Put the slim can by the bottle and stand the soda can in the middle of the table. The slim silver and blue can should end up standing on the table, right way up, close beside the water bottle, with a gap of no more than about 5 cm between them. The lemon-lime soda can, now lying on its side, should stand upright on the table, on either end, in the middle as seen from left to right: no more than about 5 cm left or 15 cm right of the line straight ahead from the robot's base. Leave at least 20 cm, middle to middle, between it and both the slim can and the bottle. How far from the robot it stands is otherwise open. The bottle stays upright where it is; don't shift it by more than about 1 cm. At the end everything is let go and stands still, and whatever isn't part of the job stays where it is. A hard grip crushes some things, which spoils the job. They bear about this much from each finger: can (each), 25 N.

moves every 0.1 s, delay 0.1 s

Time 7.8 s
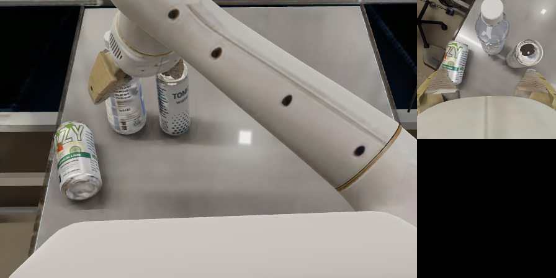C550 R470647397477592531411493455112e538616306

R453540481486511493500
R462539484489509494500
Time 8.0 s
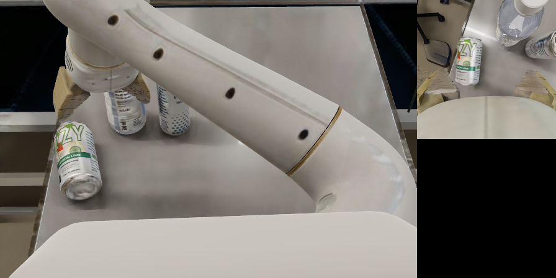C550 R459655392485596522406493466112e530618313

R474529489492506496500e477500511
R481521492494503497500e481498505
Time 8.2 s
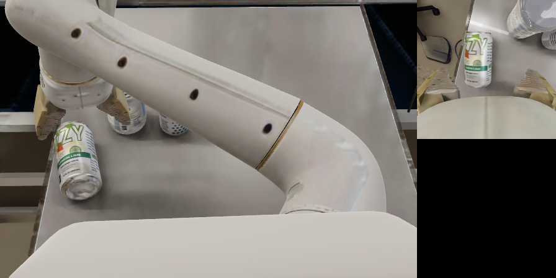C550 R453662390489598516404494473112e525618316

R491508497498502498500
R496502498
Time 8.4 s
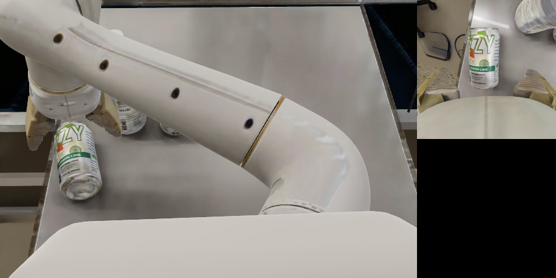C550 R450665389492599513403495475112e522618317

hold
hold
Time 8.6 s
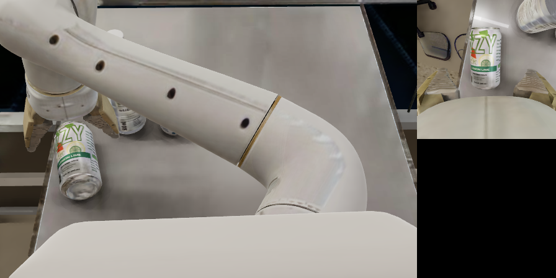C550 R449666388492599513403495475112e521618318

R499507499499500499516
R499514499497499498516
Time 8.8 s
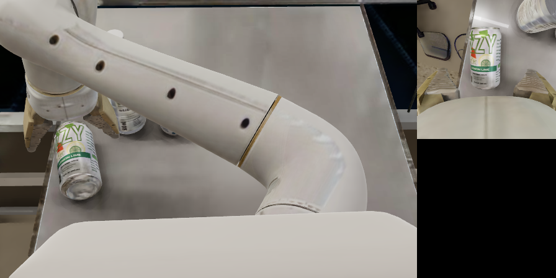C550 R449666388492599513403496475115e521618318

R499526500494499497509
R500535500492500495500
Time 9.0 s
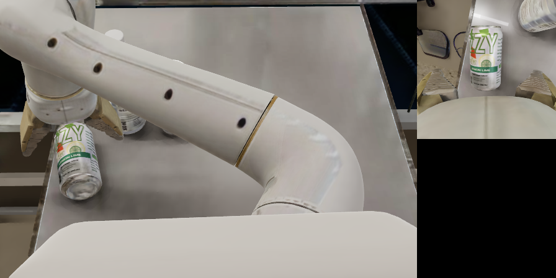C550 R449669388494599510403496475127e520619319

R501533500493500495500
R500526500495500496500e487500504
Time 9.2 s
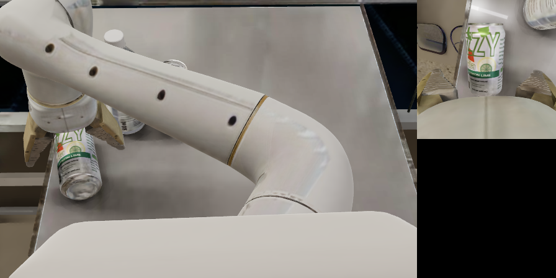C550 R449676388497600505403498475127e518620321

R501517501496500498500e489497500
R499510499
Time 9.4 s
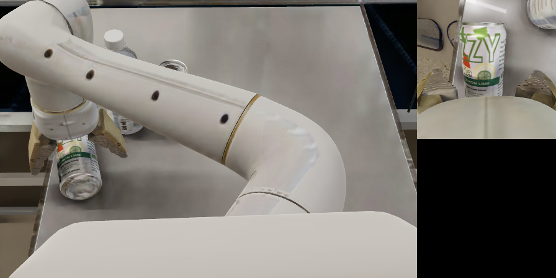C550 R449681388499600501403499475127e516620322

R499505500
hold
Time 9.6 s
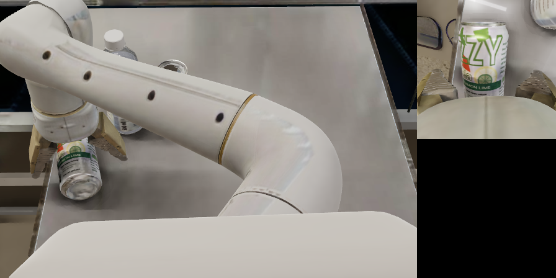C550 R449683388500600500403500475127e515620322

hold
hold
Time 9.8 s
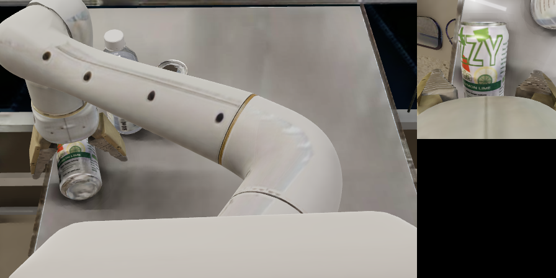C550 R449683388500600500403500475127e515620322

R499500500499500499460
R499501500499500499460
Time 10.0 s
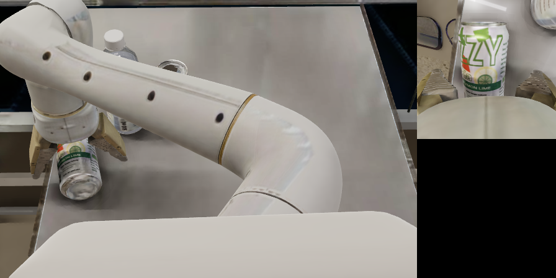C550 R449683388500600500403500475121e515620322

R499501500500500500460
R500500500500500500463
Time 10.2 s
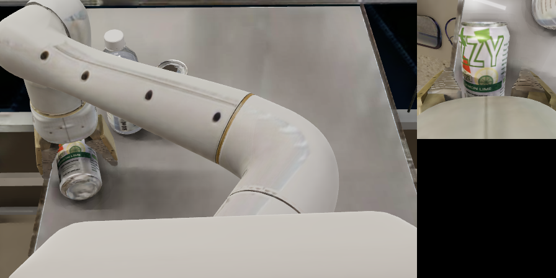C550 R449683388500600500403500475089e514620323

R501499499500500500475
R501499499500500500490
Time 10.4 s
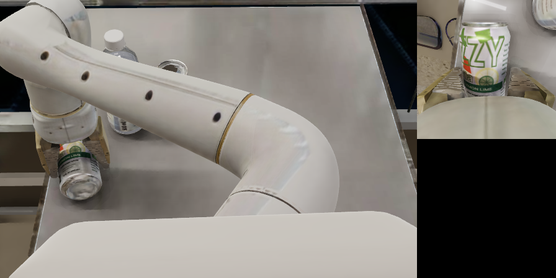C550 R449683388500600500403500475065e514620323

R500500500500500500495
R501500500500500500495
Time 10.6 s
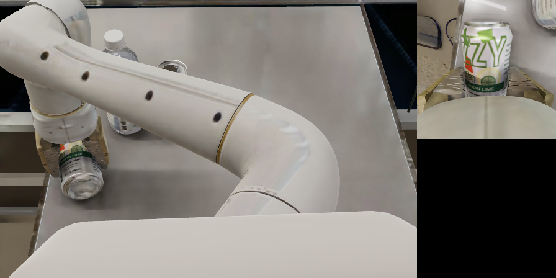C550 R449683388500600500403500475063e514620322

R501500500500500500495
R501489500504500502505
R500477500507500505500
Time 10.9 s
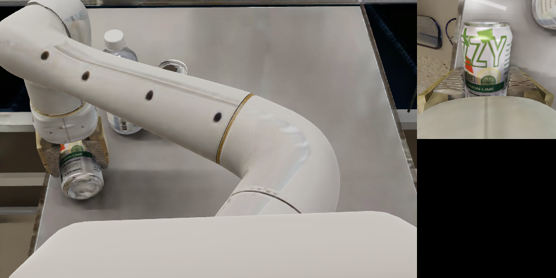C550 R449682388500600501403500475063e515620322

R507462498507506512500
R515456496505510517500
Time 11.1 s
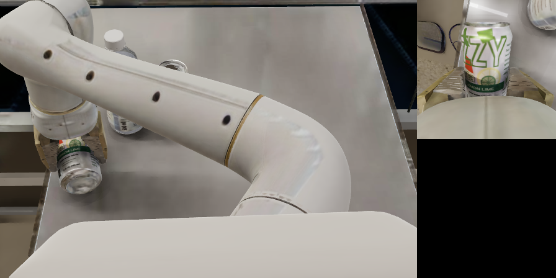C550 R449677388494600505403496476063e519618319

R528467493497515519500
R533483490489519520500
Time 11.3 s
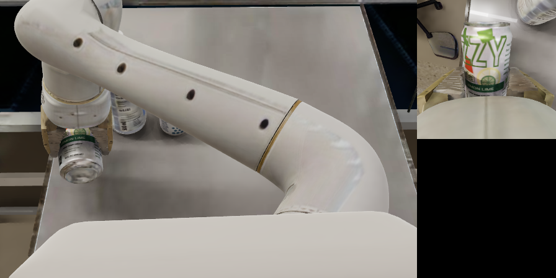C550 R452669387481598507403483484063e526616313

R537494491485520519500
R538497492484520519500
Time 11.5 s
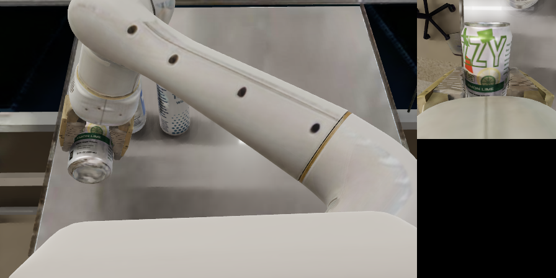C550 R458666384467595501405467500063e534615308

R538499492483520519500
R539499492483520518500
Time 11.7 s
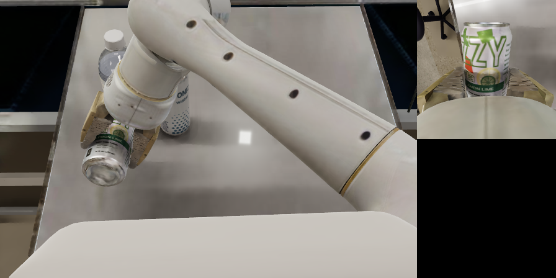C550 R464666381454588495412455517063e540615303

R538500492483521518500
R537500492483521518500
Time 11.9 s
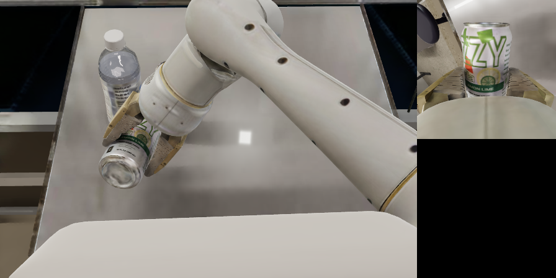C550 R471665379441580492423447535063e546615298

R538500492483520518500
R537500492483519519500
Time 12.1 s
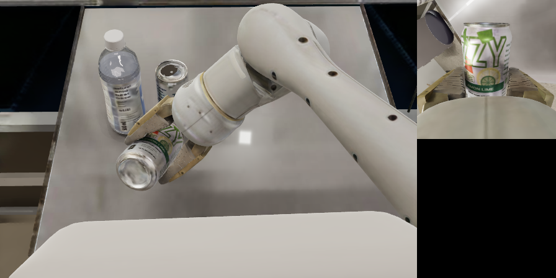C550 R478664377429570492437442553062e550615293

R537501492483519519500
R537501491483520518500e511497473
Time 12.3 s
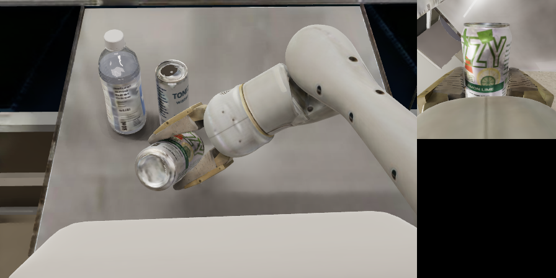C550 R485664375418557494454442567062e554615287

R536501491483520518500e509497473
R536499491484519518500
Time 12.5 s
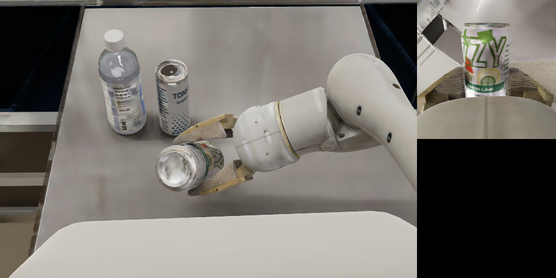C550 R492663373411545500473447580062e556614282

R537499491484519518500
R536500490483520518500
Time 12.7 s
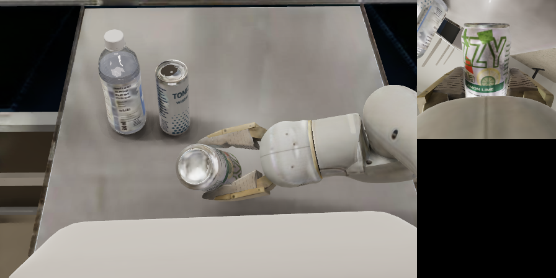C550 R499663372406532508492454588062e558614277

R535500490483520519500
R535499490483519519500
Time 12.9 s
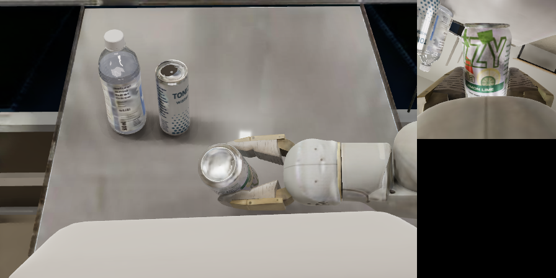C550 R506662370404520518511466593062e560614271

R532501490484517517500
R529502491486516515500
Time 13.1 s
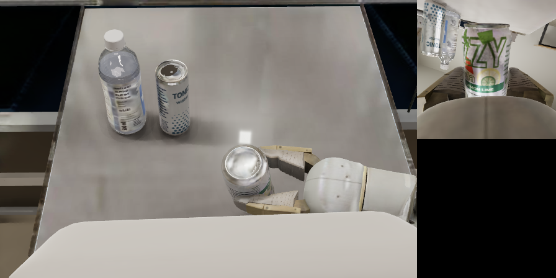C550 R513662368405510529527480594062e560614266

R522508493489512512500
R517515494492509508500
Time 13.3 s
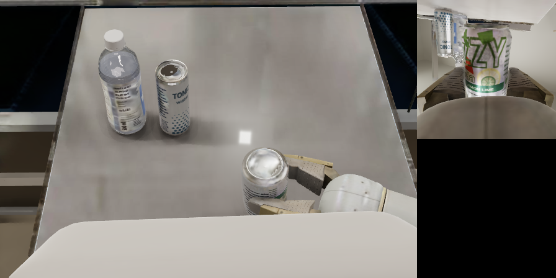C550 R518663367408503539539493592062e561613262

R508517497496504504500
R503516499
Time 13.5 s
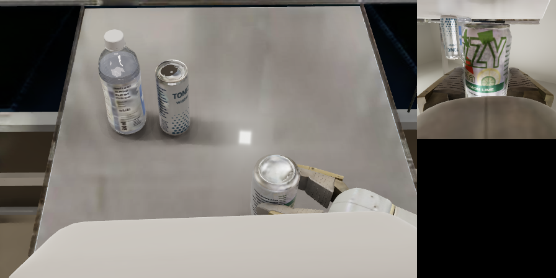C550 R521665365410500544544499590062e561613261

R500510500
R501504500
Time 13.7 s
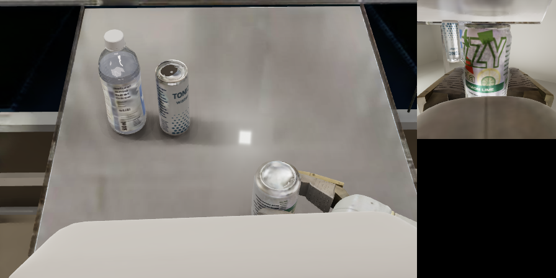C550 R521668365410500544544499590062e561614262

hold
hold
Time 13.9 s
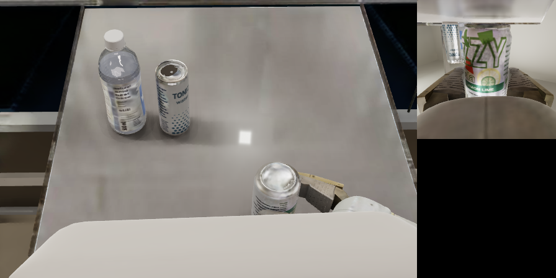C550 R521669365410500544544500590062e562614262

R501502500
R501505500
R500506500
R500505500
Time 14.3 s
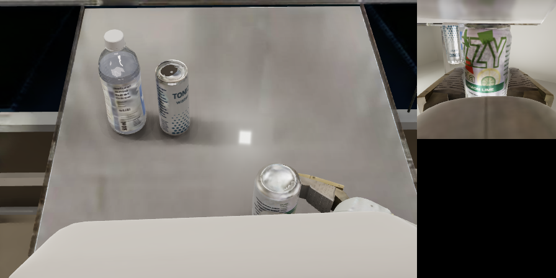C550 R521670365410500544544500590062e562614263

R500505500
R500507500
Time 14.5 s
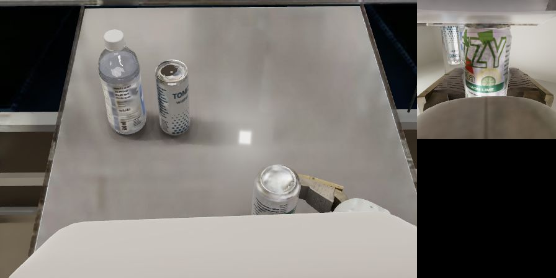C550 R521670365410500544544499590062e562614263

R500500500
R500500500500500500500
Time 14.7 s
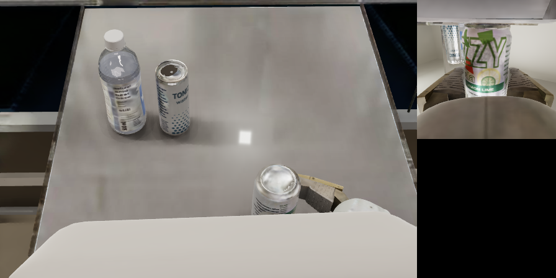C550 R521670365410499544544499590062e562614264

hold
hold
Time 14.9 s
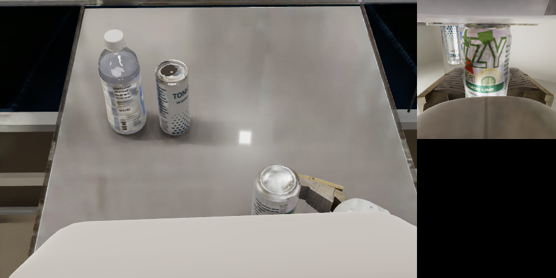C550 R521670365410499544544499590062e562614263

hold
hold
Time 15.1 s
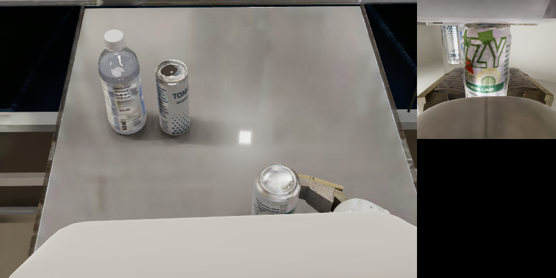C550 R521670365410499544544499590062e562614264

R500501500500500500540
R500501500500500500540
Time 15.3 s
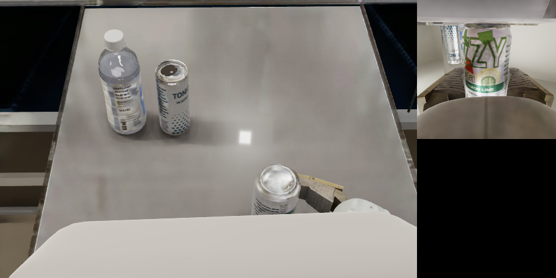C550 R521670365410499544544499590068e562614264

R507496496500500500540
R514491493500500500527
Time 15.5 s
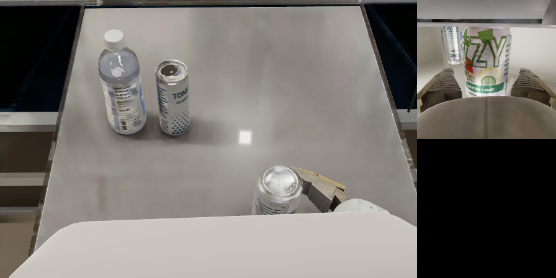C550 R522670365410499543543499590100e562614263

R526483490501501500514
R532477486
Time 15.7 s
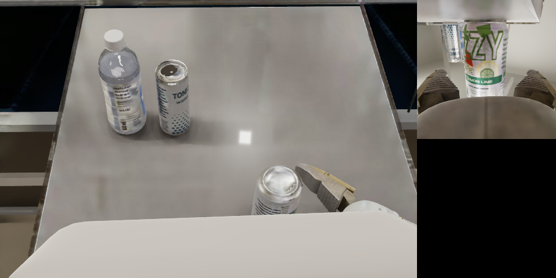C550 R525668363410499543543500590118e562614262

R526470489
R517465493
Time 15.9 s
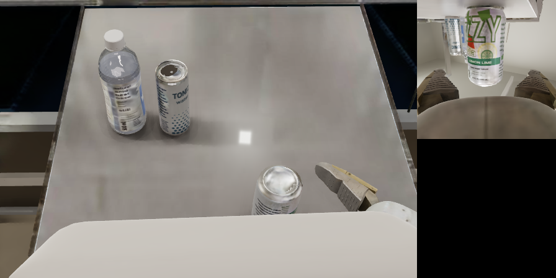C550 R531663360410499544544500590120e562614258

R508470497
R504478499
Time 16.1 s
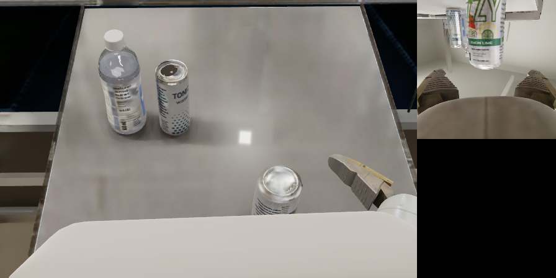C550 R534657359410499544544500590120e561613255

R500488499
R500495500
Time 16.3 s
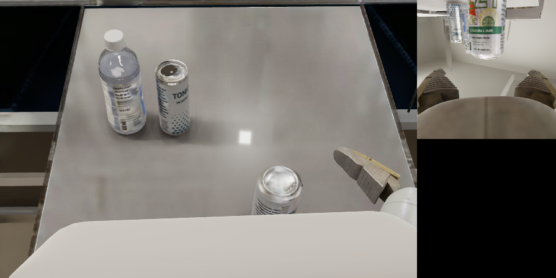C550 R534654359410499544544499590120e560612253

hold
hold
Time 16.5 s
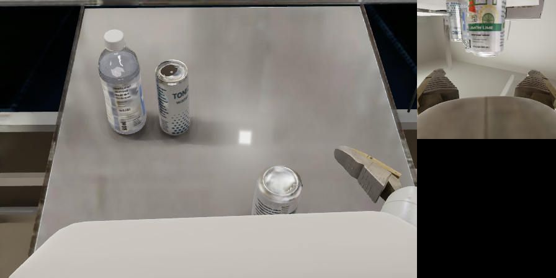C550 R534653359410499544544499590120e560612252

hold
hold
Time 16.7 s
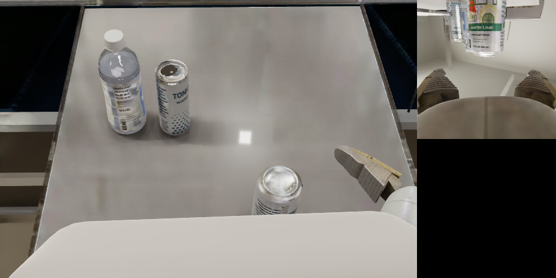C550 R535653359410499544544499590120e560612252

hold
hold
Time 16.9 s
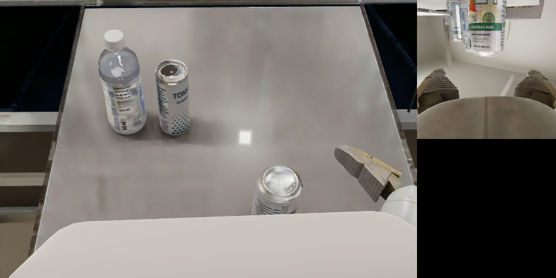C550 R535653359410499544544499590120e560612252

hold
hold
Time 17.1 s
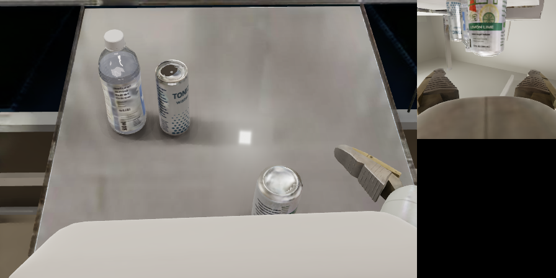C550 R534653359410499544544499590120e560612253

hold
hold
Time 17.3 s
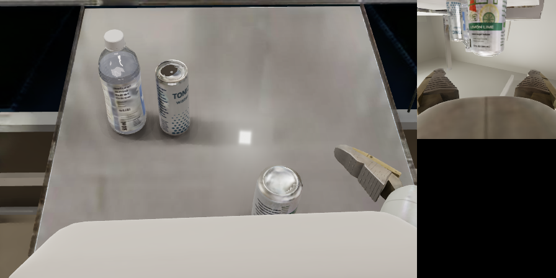C550 R534653359410499544544499590120e560612253

hold
hold
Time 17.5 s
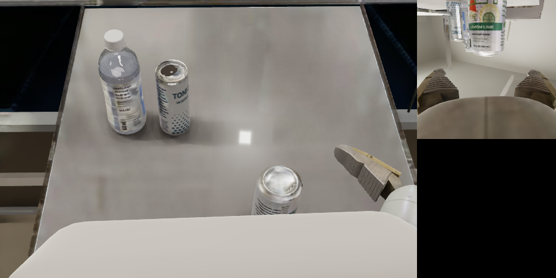C550 R534653359410499544544499590120e560612253

done
